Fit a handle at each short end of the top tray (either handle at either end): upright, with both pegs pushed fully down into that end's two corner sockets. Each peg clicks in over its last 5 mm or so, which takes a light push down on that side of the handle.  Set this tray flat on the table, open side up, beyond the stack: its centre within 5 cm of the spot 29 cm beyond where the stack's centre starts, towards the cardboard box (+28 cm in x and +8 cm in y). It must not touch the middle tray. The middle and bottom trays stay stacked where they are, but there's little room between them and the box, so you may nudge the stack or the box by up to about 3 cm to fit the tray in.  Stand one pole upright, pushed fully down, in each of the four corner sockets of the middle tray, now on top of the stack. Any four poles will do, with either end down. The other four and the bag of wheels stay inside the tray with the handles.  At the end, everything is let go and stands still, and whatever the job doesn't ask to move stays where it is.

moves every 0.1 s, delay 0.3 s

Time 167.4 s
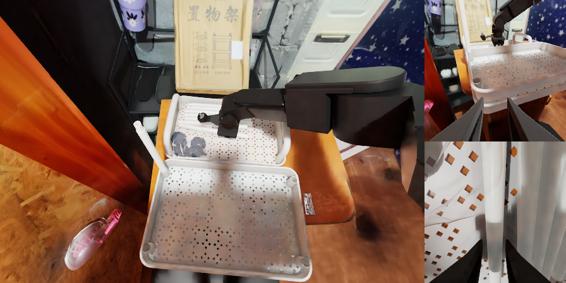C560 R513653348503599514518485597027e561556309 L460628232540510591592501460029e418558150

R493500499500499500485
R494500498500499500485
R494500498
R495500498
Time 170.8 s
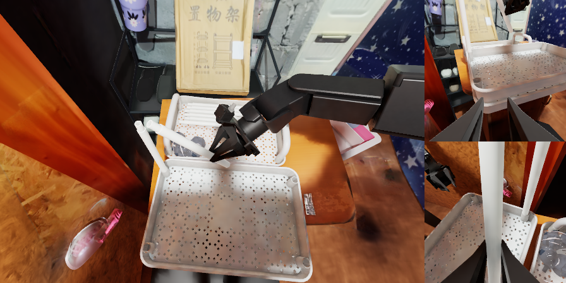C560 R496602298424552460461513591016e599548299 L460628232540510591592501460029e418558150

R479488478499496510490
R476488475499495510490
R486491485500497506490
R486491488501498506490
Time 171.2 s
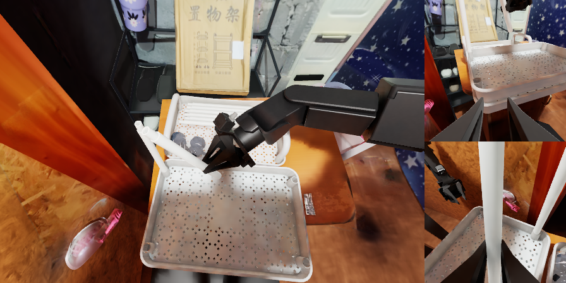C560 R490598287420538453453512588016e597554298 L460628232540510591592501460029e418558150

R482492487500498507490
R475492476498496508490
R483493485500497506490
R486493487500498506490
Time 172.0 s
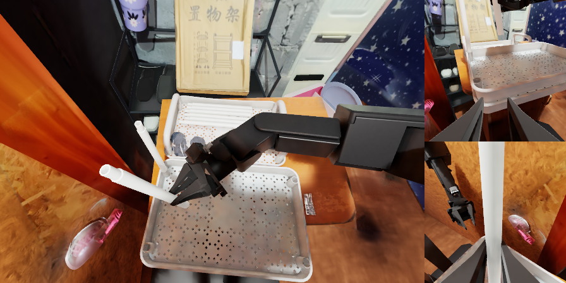C560 R475597270420520444444508582016e585567297 L460628232540510591592501460029e418558150

R482497488500499506490
R476497478499496507490
R485500484499497504490
R489506492500499502490
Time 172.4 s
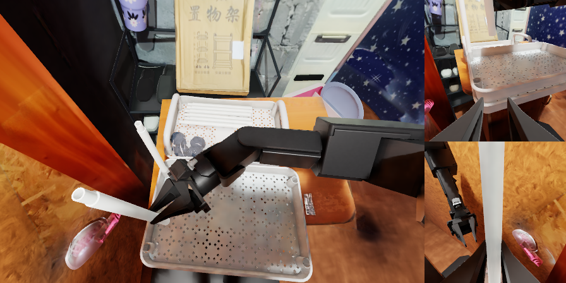C560 R467594263421511440440504580016e579572295 L460628232540510591592501460029e418558150

R491510496500500502490
R488511492499499502490
R490508493
R496511501
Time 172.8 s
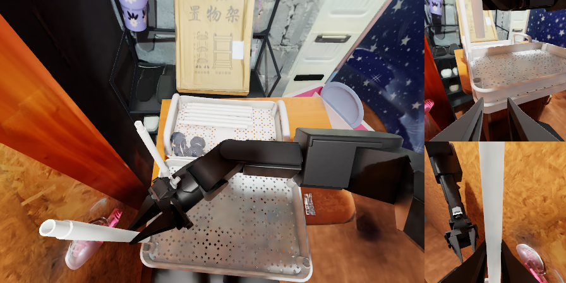C560 R460595255423502436436501577016e570578294 L460628232540510591592501460029e418558150

R501513506
R502514507
R502512506
R502510505
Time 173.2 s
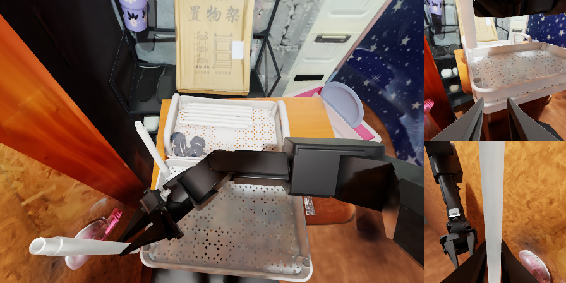C560 R457598251424500435435500576016e567581292 L460628232540510591592501460029e418558150

R502510505
R502510505
R502508506
R502505505
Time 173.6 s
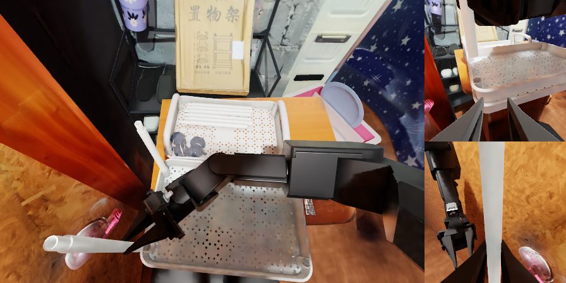C560 R457601252423500436436500577016e566582291 L460628232540510591592501460029e418558150

R501503505
R501502505
R502503505
R502502505
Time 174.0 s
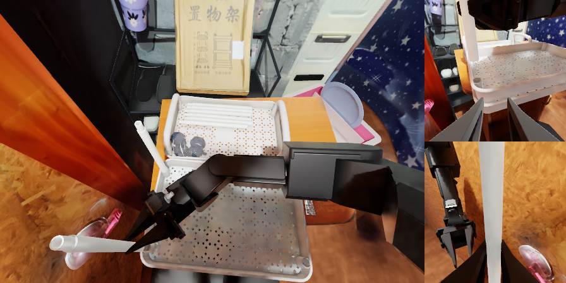C560 R457603252423501436436500577016e566582291 L460628232540510591592501460029e418558150

R502501504
R502500503
R502500503
R502500503
R501499502
R500499502
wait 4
R500500499499500501490
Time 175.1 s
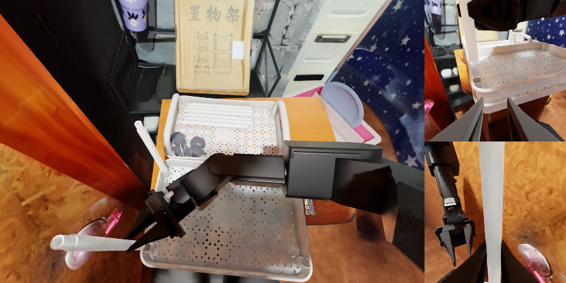C560 R457603252423502436436500577016e566582291 L460628232540510591592501460029e418558150

R500500498
R500507498
R500511497
R499514498
R500513496
R499510495
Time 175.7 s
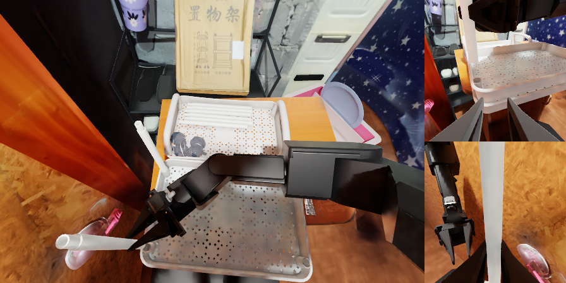C560 R457605253423501436436499577016e566582291 L460628232540510591592501460029e418558150

R498504494
R497503494
R497504493
R497506493
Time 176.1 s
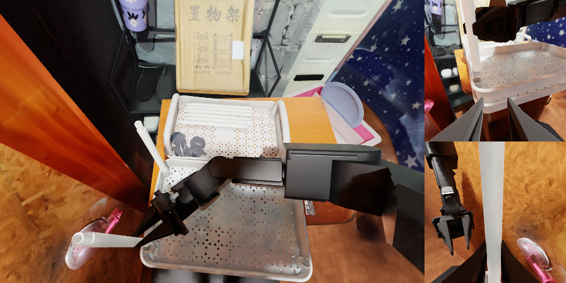C560 R458610254423502437437499577016e566583290 L460628232540510591592501460029e418558150

R496506493
R496503494
R496499493
R497497493
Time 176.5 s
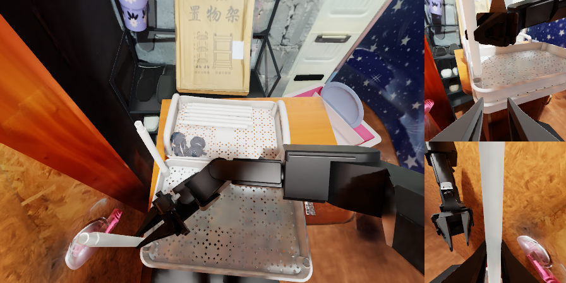C560 R458612254423502437437499577016e566584290 L460628232540510591592501460029e418558150

R497496493
R497497493
R497497493
R497497494
R498497497
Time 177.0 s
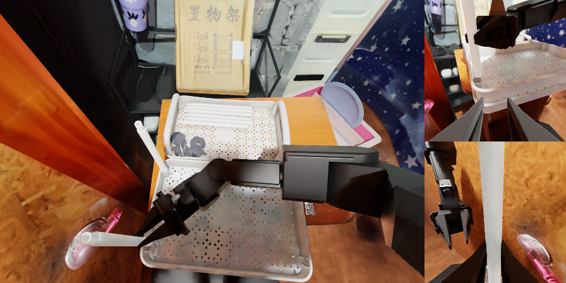C560 R458613254423502437437500577016e565584289 L460628232540510591592501460029e418558150

R499498498
hold
hold
hold
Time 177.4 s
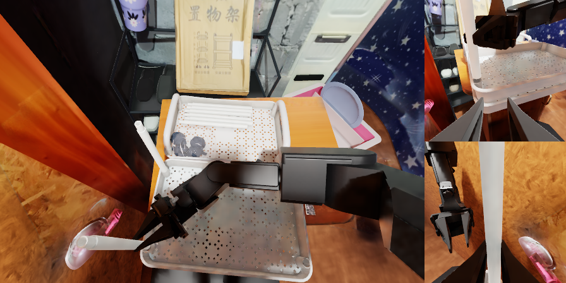C560 R457613253423501436436500577016e564585289 L460628232540510591592501460029e418558150

hold
R499484499
R498470497499500499490
R500472498
R502485504
R502501510
R502506511
R502510511
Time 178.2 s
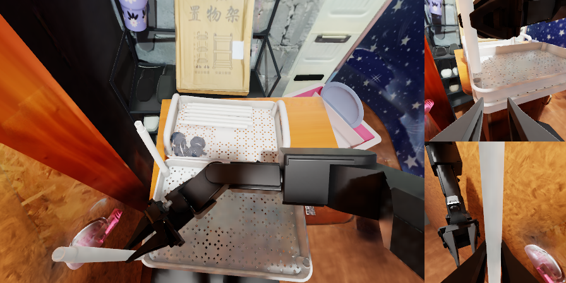C560 R456606248425500434434503575016e564585289 L460628232540510591592501460029e418558150

R502508509
R501507507
R501507507
R501508506
